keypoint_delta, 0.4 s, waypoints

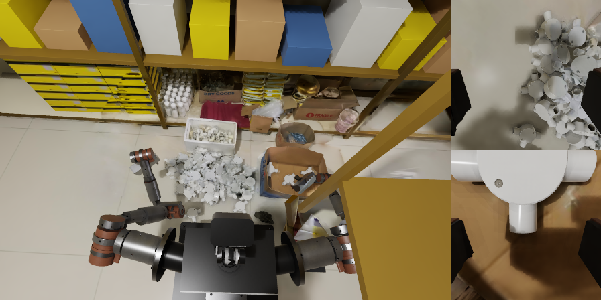R 525 1544 563, -17 96 23, 77 -2 64, 72. L -415 1268 562, -1 96 27, 78 -16 60, 72. Camera 1607, 2 88 47, 100 -2 0

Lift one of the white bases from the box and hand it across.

R499530499500500499500500499
